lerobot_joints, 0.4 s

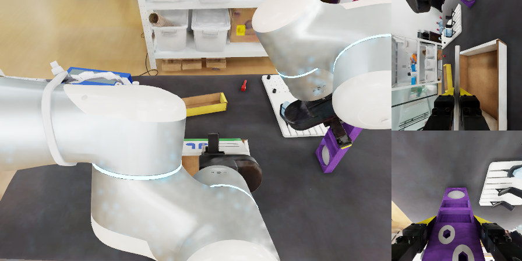R joints -2 -47 31 106 -76 -20 -23, 574 -316 128, -1 -58 -81, 100 0 -1, 70. L joints 4 -51 -42 122 123 7 -8, 524 4 124, 83 -1 -56, -56 1 -83, 8. Camera 173 35 595, 67 0 -75, -1 -100 -1
{"right_j1.pos": -2.2, "right_j2.pos": -46.9, "right_j3.pos": 30.5, "right_j4.pos": 106.3, "right_j5.pos": -76.5, "right_j6.pos": -20.1, "right_j7.pos": -23.3, "right_grip.pos": 83, "left_j1.pos": 3.6, "left_j2.pos": -51.3, "left_j3.pos": -42.0, "left_j4.pos": 122.5, "left_j5.pos": 123.2, "left_j6.pos": 6.9, "left_j7.pos": -7.6, "left_grip.pos": 9}

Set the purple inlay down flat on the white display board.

{"right_j1.pos": -1.8, "right_j2.pos": -46.3, "right_j3.pos": 30.9, "right_j4.pos": 106.2, "right_j5.pos": -76.4, "right_j6.pos": -20.5, "right_j7.pos": -23.5, "right_grip.pos": 68, "left_j1.pos": 3.9, "left_j2.pos": -52.4, "left_j3.pos": -41.1, "left_j4.pos": 122.5, "left_j5.pos": 124.7, "left_j6.pos": 7.0, "left_j7.pos": -8.5, "left_grip.pos": 0}
